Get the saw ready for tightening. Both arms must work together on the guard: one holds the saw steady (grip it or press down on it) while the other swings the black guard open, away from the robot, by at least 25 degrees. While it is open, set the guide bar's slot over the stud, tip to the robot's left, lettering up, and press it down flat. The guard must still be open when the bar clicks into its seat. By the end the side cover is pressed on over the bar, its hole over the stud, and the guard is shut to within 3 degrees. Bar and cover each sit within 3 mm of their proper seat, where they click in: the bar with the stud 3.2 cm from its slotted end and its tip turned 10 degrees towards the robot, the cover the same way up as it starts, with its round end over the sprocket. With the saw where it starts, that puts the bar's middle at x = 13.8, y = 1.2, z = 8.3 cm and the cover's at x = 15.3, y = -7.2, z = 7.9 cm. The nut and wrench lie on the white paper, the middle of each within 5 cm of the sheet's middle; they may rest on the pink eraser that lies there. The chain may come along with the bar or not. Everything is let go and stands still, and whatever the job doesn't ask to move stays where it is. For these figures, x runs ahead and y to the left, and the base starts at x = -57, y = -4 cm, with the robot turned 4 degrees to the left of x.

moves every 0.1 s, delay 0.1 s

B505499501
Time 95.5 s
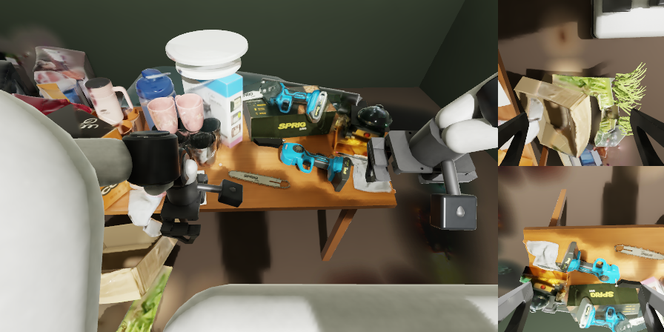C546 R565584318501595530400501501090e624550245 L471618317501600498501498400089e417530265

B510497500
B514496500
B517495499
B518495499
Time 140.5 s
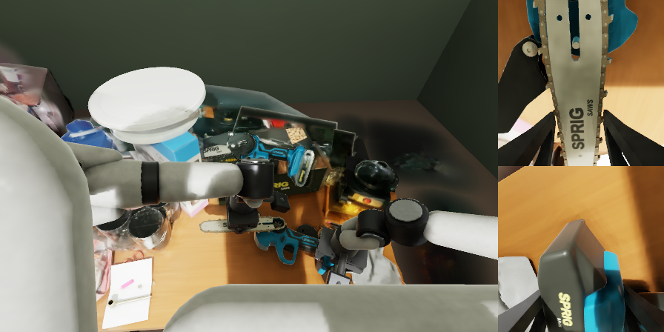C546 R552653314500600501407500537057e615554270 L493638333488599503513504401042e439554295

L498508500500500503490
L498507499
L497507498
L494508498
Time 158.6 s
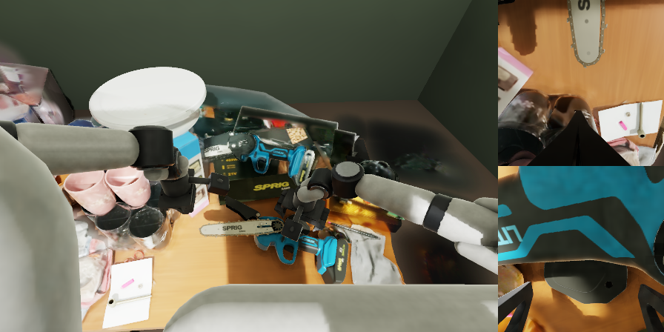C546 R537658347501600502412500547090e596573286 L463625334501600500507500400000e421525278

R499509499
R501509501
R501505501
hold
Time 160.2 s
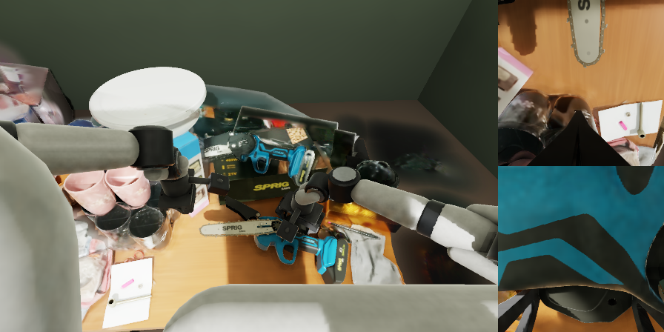C546 R536660347500600500414500551076e595575286 L463625334501600500507500400000e421525278

R512479500506481493490
R512480499506480494490
R513476499502480497490
R511471498498479500490
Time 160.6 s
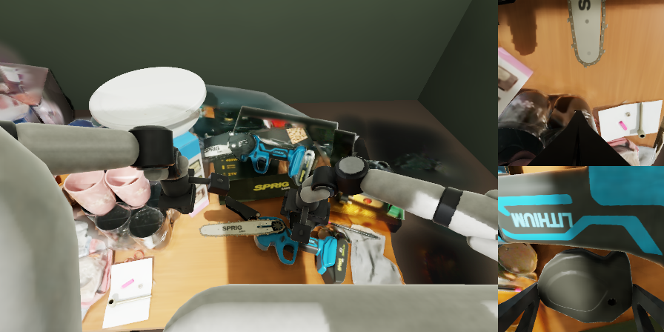C546 R540652346506600508404504527076e599568287 L463625334501600500507500400000e421525278

R503468496495479504490
R496468494493479506490
R480474492497479505490
R465480491501480505490
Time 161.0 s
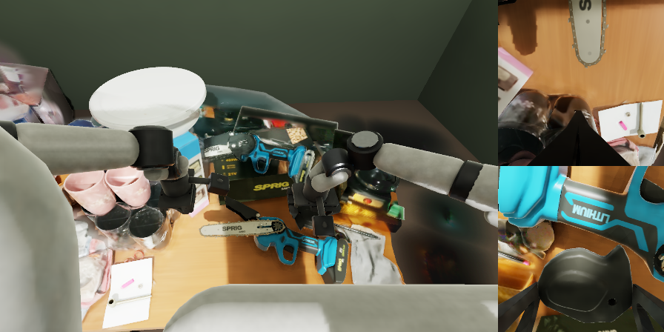C546 R540641343500600501400500495076e600560290 L463625334501600500507500400000e421525278

R448482485503478507490
R449485482503478507490
R460494486502483505490
R468502491502489503490
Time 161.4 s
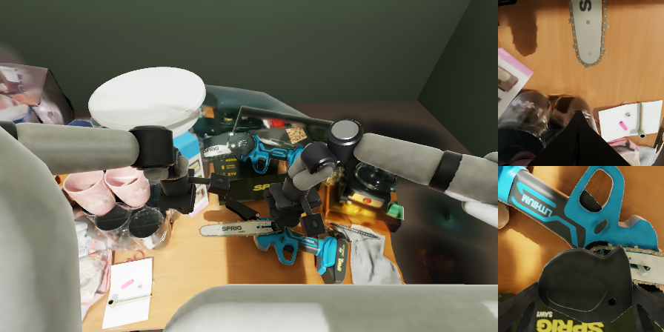C546 R521633338491599503406492466076e595560294 L462624333501600500508500400000e421524276

R480509494501495501490
R490514494
R498510497
R500504498
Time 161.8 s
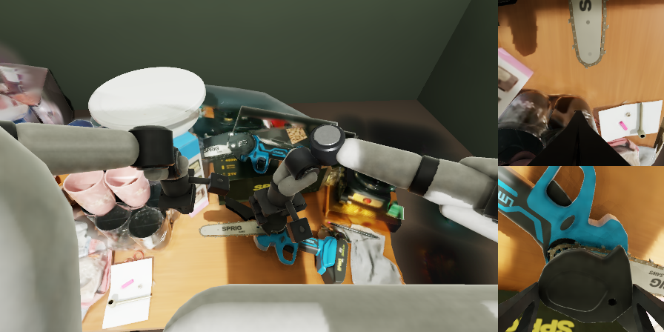C546 R514636336489599504409491460076e591563295 L462624333501600500508500400000e421524276

hold
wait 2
R500504499
R499507498
R499509498
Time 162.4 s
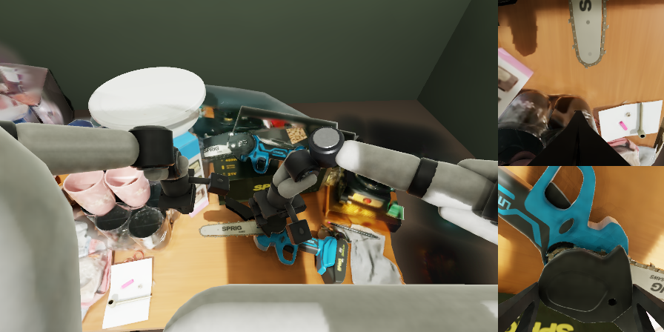C546 R514637336489599505409491460076e590564295 L462624333501600500508500400000e421524276

R498511497
R499507498
R499503498
hold
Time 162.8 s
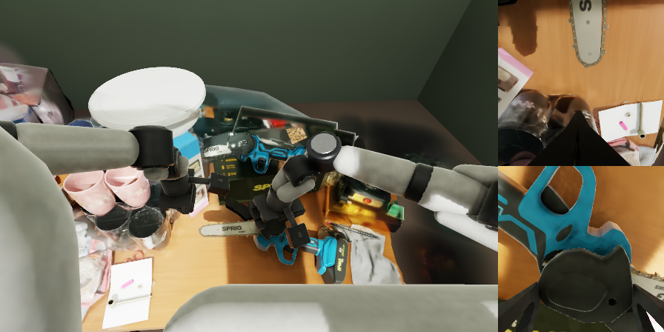C546 R514640335489599504409491460076e590565295 L462624333501600500508500400000e421524276

hold
hold
R498501499
hold
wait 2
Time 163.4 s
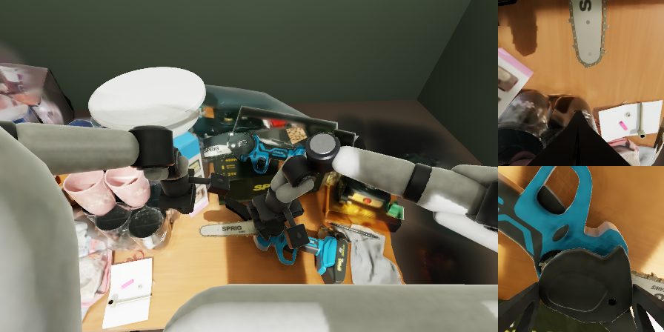C546 R513640335488599504409491459076e589566295 L462624333501600500508500400000e421524276

hold
R500504500
R500507500499499499490
R499507499
R499506500498499500490
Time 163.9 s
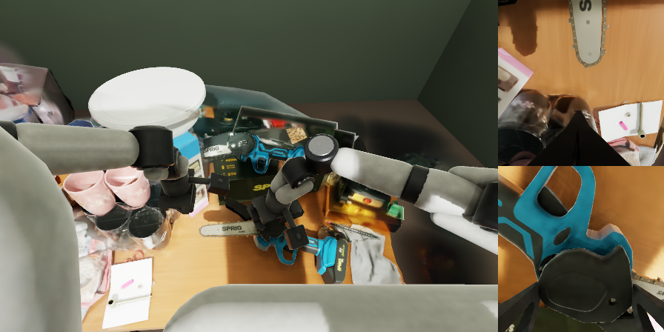C546 R513642335489599504409492460076e588566295 L462624333501600500508500400000e421524276

R500506499
R500507499
R501506499
R501504499
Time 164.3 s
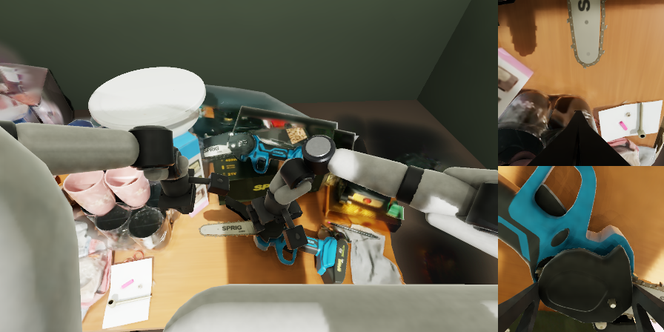C546 R513643335489599503409491459076e587567296 L462624333501600500508500400000e421524276

R501503498
R501503498
R501503498
R501502499
R501502499
R501502498
R501502498
R501502499
R501502499
R501502499
R501502499
R501502499500500499514 L500499500500500500514
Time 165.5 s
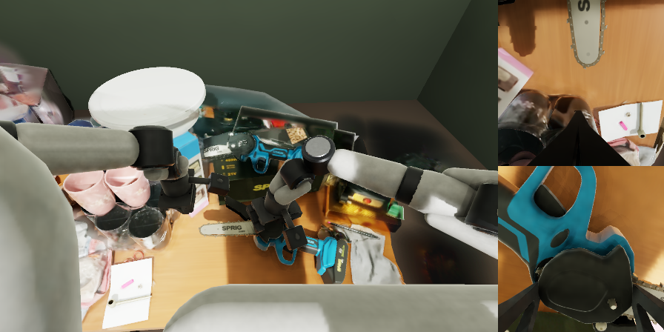C546 R513643335489599502409491459076e587567295 L462624333501600500508500400000e421524276

R501502499500500499510 L500500500500500500514
R501502499500500499509 L500500500500500500512
hold
hold
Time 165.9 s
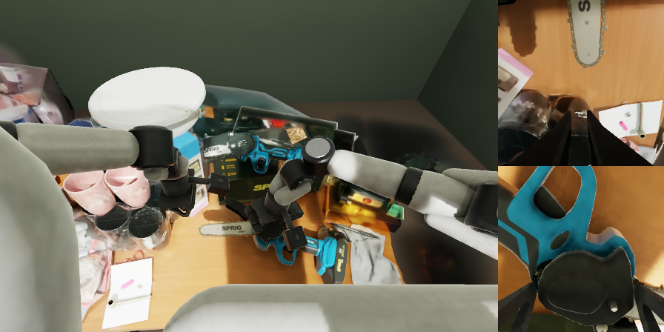C546 R513644335489599502409491459084e587568295 L462624333501600500508500400014e421524276

hold
hold
R503491499
R503482499
R513472496
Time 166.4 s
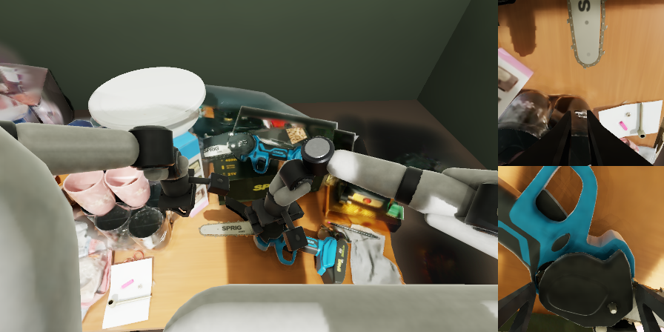C546 R513643334490600501410492458084e588566295 L462624333501600500508500400014e421524276

R523465496
R541461490 L508502507500503500500
R551461485 L515504514500506500500
R549465484 L533507530501514500500
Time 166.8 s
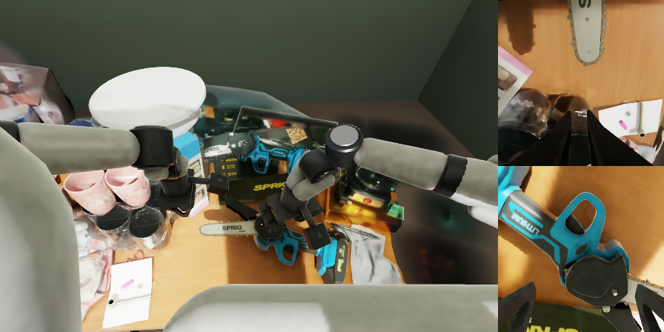C546 R525631329490599501409491458084e599558291 L463626335500600499506499400014e423526280

R542469486 L547510540501519500500
R527476491 L556512544500521499500
R518482496 L557514542500522499500
R506489498 L544516532500517499500
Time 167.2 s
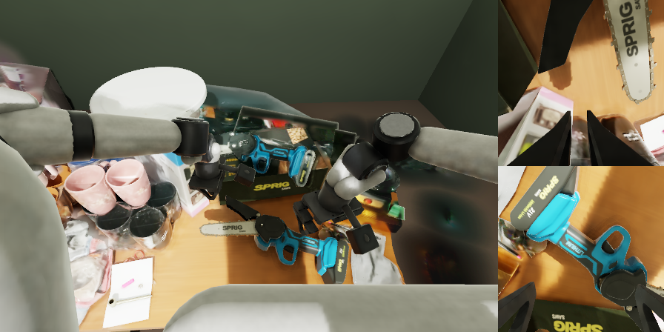C546 R540623323492600501409493460084e610546282 L479630352499600500481500402014e432533292

R500492500 L532518522500512499500
R498493502 L515525510499506500500
R497493502 L504530503
R497493502 L497522493500499500500
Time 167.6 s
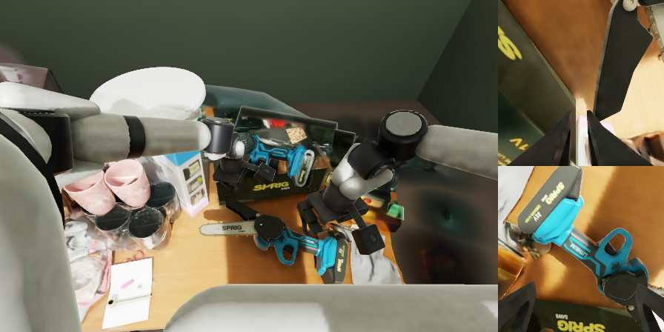C546 R540621322491600501409493459084e611543282 L488637359500600499469499405014e441540298

R497493502 L494512489501497500500
R498495501 L495501488501492499500
R499498500 L490500485501487499500
L490501483501485500500
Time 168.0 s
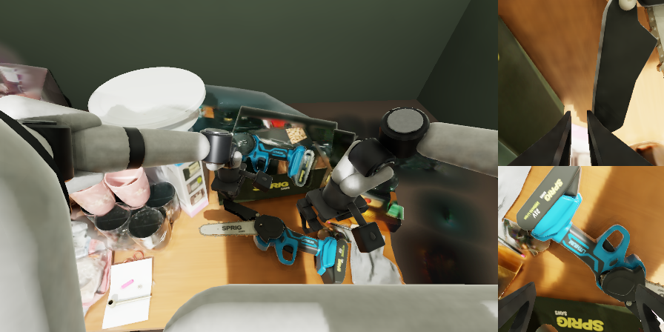C546 R540620323490600501409492459084e611543282 L486641356500600500477500403014e440543297

L492502481500485500500
L495502482500487500500
L496501483500488500500
L498501486501489499500
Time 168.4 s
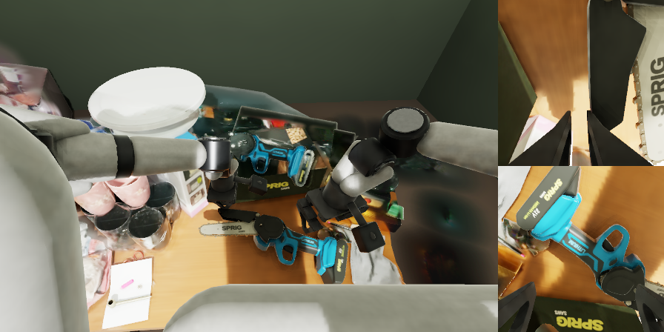C546 R540620323490599501409492459084e611543282 L483641348500600499497499400014e436543294

L499502488501491499500
L500493494500495500500
L502485497
L499471497
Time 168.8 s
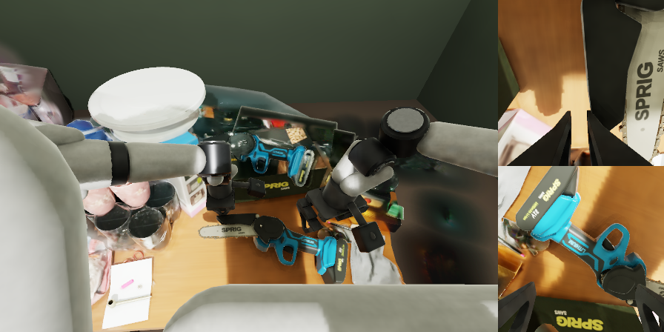C546 R540620323490599501409491459084e611543282 L482640344500600499508499400014e434543293

L493461494
L485458491
L483460489
L487472490e486481484
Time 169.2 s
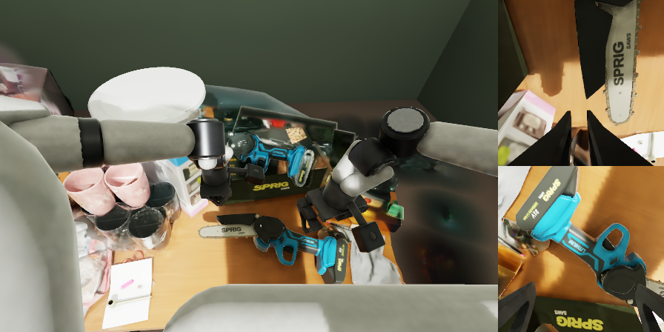C546 R540620323490599501409491459084e611543282 L480625342501600500508500400014e430534289

L490482493e490489488
L495493495
L498497498
hold
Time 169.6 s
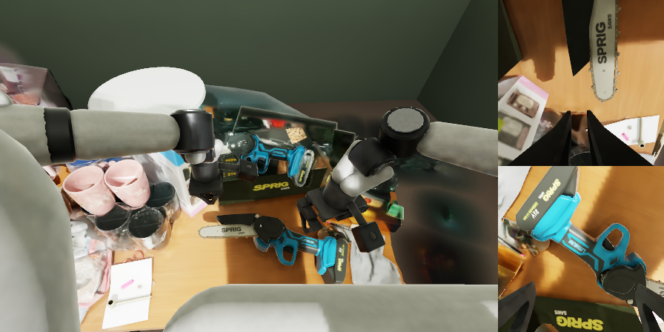C546 R540620323490599501409491459084e611543282 L477620339500600499508499400014e426530285

hold
hold
hold
hold
hold
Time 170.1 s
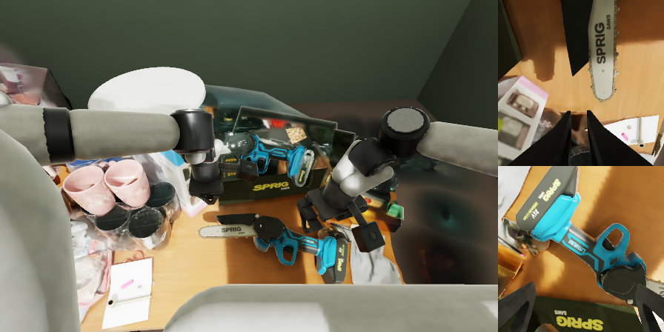C546 R540620323490599501409491459084e611543282 L477620339500600499508499400014e426529285

hold
hold
hold
hold
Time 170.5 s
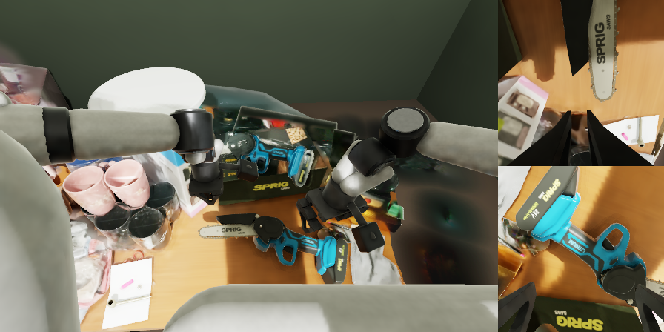C546 R540620323490599501409491459084e611543282 L477620339500600499508499400014e426529285

hold
hold
hold
hold
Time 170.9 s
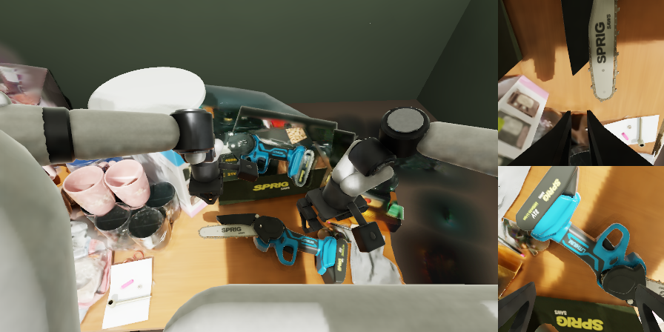C546 R540620323490599501409491459084e611543282 L477620339500600499508499400014e426529285

hold
hold
hold
hold
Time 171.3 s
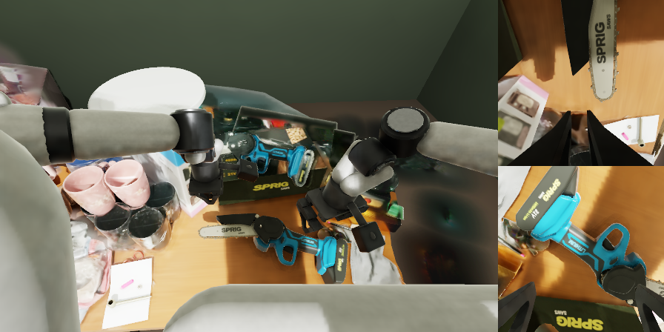C546 R540620323490599501409491459084e611543282 L477620339500600499508499400014e426529285

done
